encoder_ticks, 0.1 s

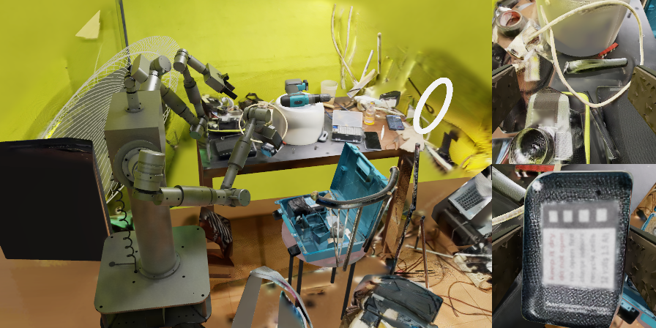R joints 165 -114 -103 -63 21 82 16, 501 184 314, 43 45 -78, 67 -74 -5, 62. L joints 48 101 -87 -152 10 144 -19, 358 433 460, 74 2 -67, 1 -100 -2, 78. Camera 142 -1491 1376, 12 82 -56, 99 -14 0
3923,747,873,1326,2284,2976,2230,62,2591,3194,1056,314,2162,3681,1827,78

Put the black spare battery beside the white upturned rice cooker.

3909,719,915,1342,2249,2970,2192,21,2591,3194,1056,314,2162,3681,1827,78
